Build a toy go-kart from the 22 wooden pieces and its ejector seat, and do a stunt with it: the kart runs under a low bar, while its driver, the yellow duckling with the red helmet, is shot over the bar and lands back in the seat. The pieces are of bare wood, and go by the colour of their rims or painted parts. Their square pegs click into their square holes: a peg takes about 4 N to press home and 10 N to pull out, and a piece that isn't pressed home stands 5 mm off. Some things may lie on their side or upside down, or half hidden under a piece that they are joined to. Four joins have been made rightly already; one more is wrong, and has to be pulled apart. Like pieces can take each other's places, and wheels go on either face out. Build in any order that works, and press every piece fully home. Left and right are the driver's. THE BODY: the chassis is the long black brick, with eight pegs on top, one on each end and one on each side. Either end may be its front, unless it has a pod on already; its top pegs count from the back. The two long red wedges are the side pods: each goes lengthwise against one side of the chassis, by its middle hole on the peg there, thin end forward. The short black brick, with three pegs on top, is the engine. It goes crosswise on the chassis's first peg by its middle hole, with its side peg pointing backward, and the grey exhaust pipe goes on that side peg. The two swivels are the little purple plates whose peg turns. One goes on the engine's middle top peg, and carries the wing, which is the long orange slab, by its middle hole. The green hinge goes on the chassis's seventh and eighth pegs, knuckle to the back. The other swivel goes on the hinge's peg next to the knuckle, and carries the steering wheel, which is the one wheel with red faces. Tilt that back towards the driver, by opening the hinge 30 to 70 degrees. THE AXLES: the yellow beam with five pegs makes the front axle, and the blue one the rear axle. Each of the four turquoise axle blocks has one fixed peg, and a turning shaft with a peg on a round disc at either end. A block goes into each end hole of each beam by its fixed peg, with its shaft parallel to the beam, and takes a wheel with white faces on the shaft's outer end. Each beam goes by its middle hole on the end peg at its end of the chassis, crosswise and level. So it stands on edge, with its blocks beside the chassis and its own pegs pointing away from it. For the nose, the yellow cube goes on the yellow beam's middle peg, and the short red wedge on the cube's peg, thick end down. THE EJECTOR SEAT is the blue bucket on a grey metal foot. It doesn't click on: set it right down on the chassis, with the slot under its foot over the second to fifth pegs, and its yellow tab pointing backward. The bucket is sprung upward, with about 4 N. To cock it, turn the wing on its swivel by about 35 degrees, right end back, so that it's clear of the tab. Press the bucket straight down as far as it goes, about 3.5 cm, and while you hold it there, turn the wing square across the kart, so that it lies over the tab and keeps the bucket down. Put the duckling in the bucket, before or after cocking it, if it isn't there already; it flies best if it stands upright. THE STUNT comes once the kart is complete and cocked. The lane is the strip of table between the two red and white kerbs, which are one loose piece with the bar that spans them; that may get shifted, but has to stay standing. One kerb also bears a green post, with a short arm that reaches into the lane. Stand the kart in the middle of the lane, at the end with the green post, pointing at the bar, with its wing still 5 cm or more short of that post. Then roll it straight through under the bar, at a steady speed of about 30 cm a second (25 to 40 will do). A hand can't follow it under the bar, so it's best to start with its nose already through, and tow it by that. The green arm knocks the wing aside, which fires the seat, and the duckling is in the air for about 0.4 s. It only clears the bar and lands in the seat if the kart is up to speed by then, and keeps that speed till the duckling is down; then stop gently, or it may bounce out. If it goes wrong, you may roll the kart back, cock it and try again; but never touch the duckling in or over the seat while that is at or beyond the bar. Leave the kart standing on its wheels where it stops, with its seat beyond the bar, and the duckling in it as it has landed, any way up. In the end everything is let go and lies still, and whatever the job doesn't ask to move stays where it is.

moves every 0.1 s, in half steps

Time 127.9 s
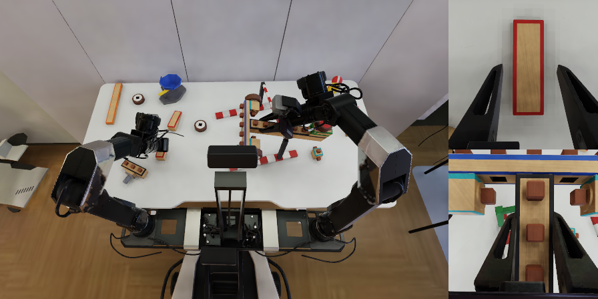C562 R524655353418556510504488599031 L435702364504587549600500492048

hold
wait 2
L500512512
L501522517
L501532514
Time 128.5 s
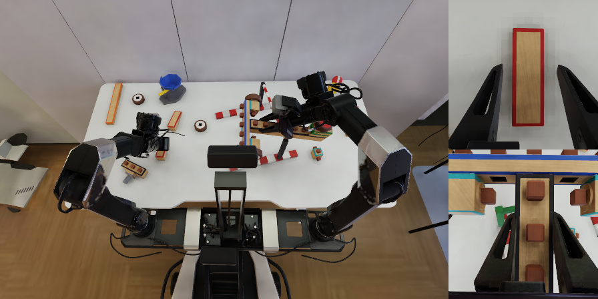C562 R524655353418556510504488599031 L435704367505586551600499492048

L500522507
L500518507
L500516507
L499518506
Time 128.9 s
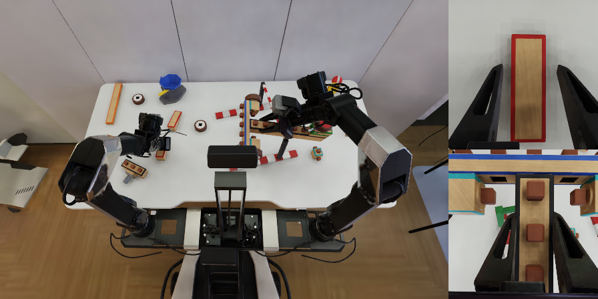C562 R524655353418556510504488599031 L435707368505586550600499492048

L500518504
L499514506
L500514504
L500514504
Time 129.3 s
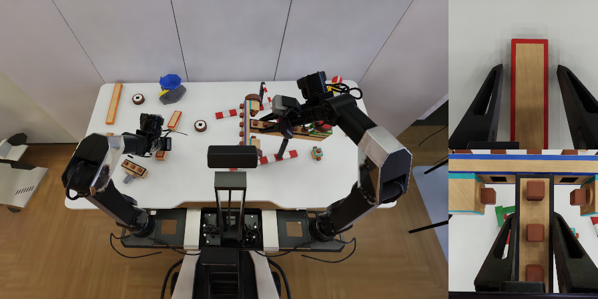C562 R524655353418556510504488599031 L435709369505586550600499492048

L499510502499502502460
L500504500499502502460
L498502499500500500464
L500500500500500500469
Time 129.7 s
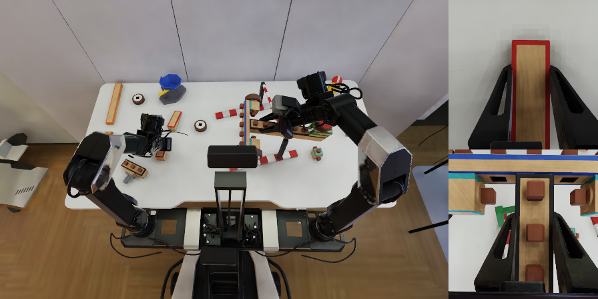C562 R524655353418556510504488599031 L435710370504587550600500492031

L500500500500500500469
L498500499500500500469
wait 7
R488496497507492497490
R475492495514482497490
R446492484526462495490
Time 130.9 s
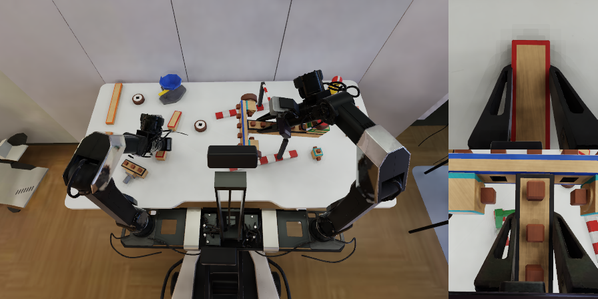C562 R520654351418556507494480598031 L435710370505586550600499491031

R424500478536448494490
R406514470543436495490 L500482500
R401528467544434496490 L500464500
R400550464545432499490 L534430513503504483490
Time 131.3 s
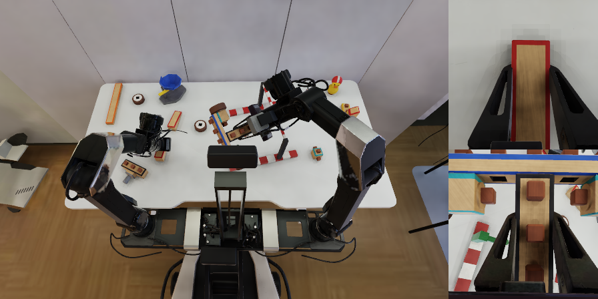C562 R503657346420559489455452575031 L436707368506588547600498491031

R401562459544432501490 L567404528508510467490
R409574462540436503490 L600394536507518453490
R415580463536440505490 L617398530505522445490
R441562474524460503490 L621398519502526443490
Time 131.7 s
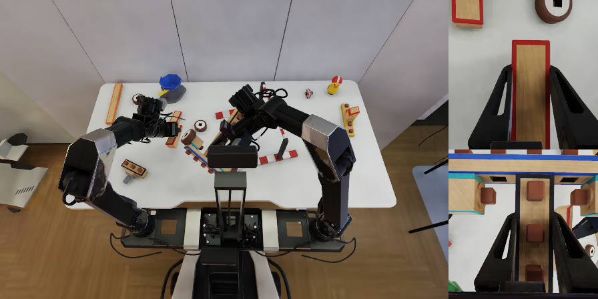C562 R488669339426562474433435537031 L451691373534581547594471481031

R464544483513478501490 L617398507499528443490
R484516495508490502490 L610392496497530447490
R496504500 L603386487496532449490
L597400474494532455490
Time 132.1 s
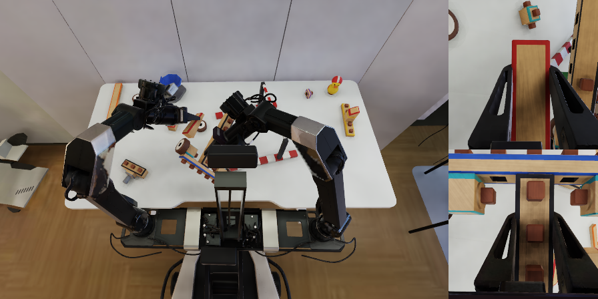C562 R484674336428563470431433526031 L475669371574559531567435465031

L590418466495530462490
L569468471496518479490
L548504482501506491490
L525516489
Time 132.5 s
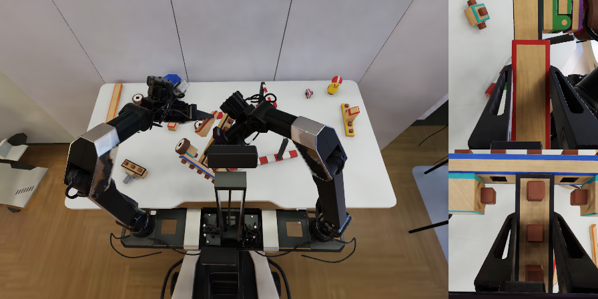C562 R484674336428563470431433526031 L486663366584549522554426461031

L511506493
L505496499
L504494500
L504494500
L505494499
L505494499
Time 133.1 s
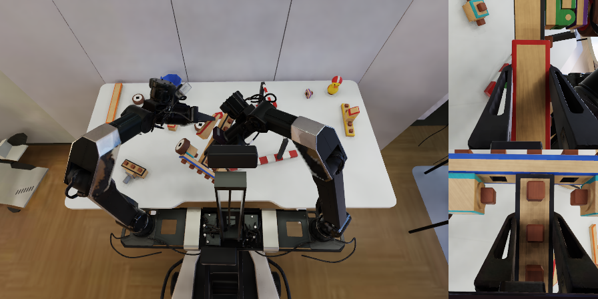C562 R484674336428563470431433526031 L487664366584550522554425461031

L503496499
hold
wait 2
L504500500497500505490
L507502500492498509490
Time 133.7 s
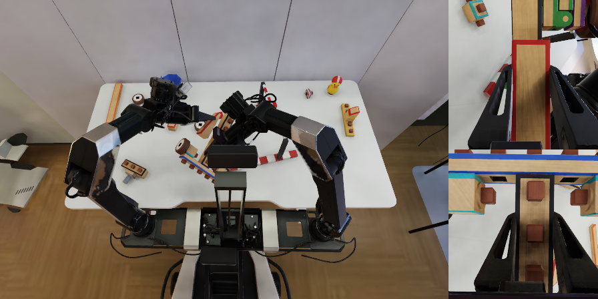C562 R484674336428563470431433526031 L488663366583551522555426461031

L508504498494500506490
L507510497
L502508497
L501506498
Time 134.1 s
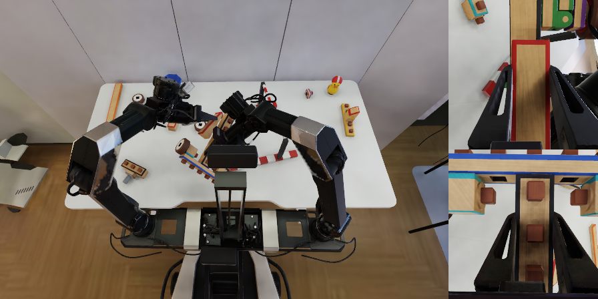C562 R484674336428563470431433526031 L489664365583552521556426462031

L498506499
L499506497
L498506499
L500502500
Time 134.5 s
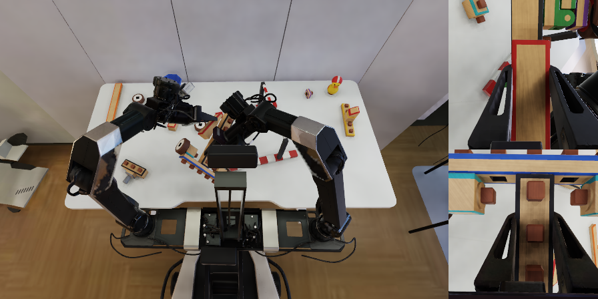C562 R484674336428563470431433526031 L489664365582553521556426463031

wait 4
L502504497
L506508494
L506508494
L507506497
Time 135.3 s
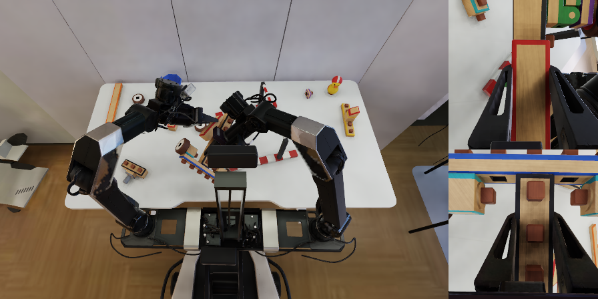C562 R484674336428563470431433526031 L489666365582553520557426463031

L505504499
L507504497
L504502498
hold
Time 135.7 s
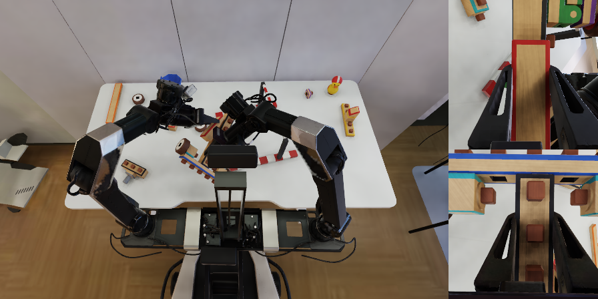C562 R484674336428563470431433526031 L490666364582553521557426463031

hold
hold
R496492502502500504490 L502504497500502500490
R492486502505498508490 L504508493497502501490
R489482503507498509490 L505510491
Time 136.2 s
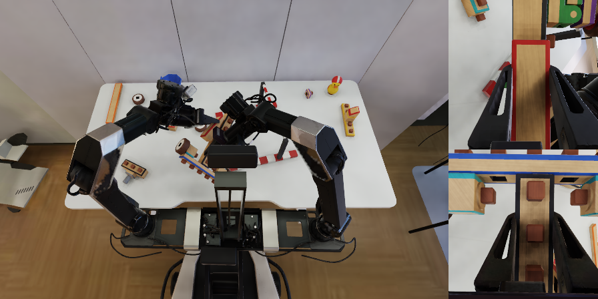C562 R483675337428563470431433526031 L490667365582553521557426463031

R488474504509496512490 L508514486495504501490
R485470505511496513490 L509518482493506503490
R484468504511496513490 L508516484493506503490
R484468504512496514490 L511516481491510504490
